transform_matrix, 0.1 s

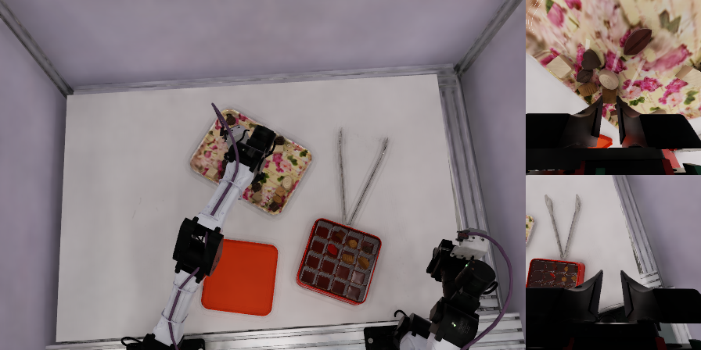R 191 -385 193, 78 -24 -58, -29 -96 0, 37. L 450 80 22, 25 18 -95, 33 -94 -9, 28. Camera 32 60 1455, 29 -2 -96, -7 -100 0
right matrix: 0.553 -0.294 0.780 0.191 -0.174 -0.956 -0.237 -0.385 0.815 -0.005 -0.579 0.193; gripper: 0.037
left matrix: 0.909 0.335 0.248 0.450 0.297 -0.938 0.177 0.080 0.292 -0.087 -0.953 0.022; gripper: 0.028

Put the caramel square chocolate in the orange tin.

right matrix: 0.552 -0.295 0.780 0.191 -0.175 -0.956 -0.237 -0.385 0.816 -0.006 -0.579 0.193; gripper: 0.038
left matrix: 0.936 0.188 0.296 0.423 0.160 -0.980 0.116 0.059 0.312 -0.061 -0.948 0.105; gripper: 0.004
